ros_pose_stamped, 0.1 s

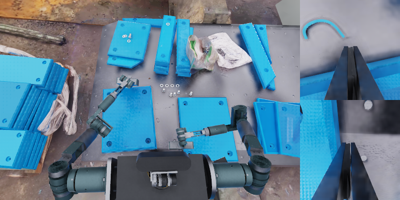R 173 -175 88, 4 -9 -99, 4 100 -9, 0. L 677 169 69, 31 -11 -95, -14 -99 6, 0. Camera 27 42 1396, 36 -2 -93, -3 -100 1
right_pose: {position: {x: 0.1727, y: -0.1745, z: 0.0876}, orientation: {x: 0.018, y: 0.999, z: -0.045, w: 0.023}}
right_gripper: {position: 0.0000}
left_pose: {position: {x: 0.6768, y: 0.1689, z: 0.0686}, orientation: {x: 0.984, y: -0.066, z: 0.159, w: 0.043}}
left_gripper: {position: 0.0000}

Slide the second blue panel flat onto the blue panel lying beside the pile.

right_pose: {position: {x: 0.1727, y: -0.1746, z: 0.0875}, orientation: {x: 0.018, y: 0.999, z: -0.045, w: 0.023}}
left_pose: {position: {x: 0.6767, y: 0.1710, z: 0.0553}, orientation: {x: 0.984, y: -0.066, z: 0.159, w: 0.038}}
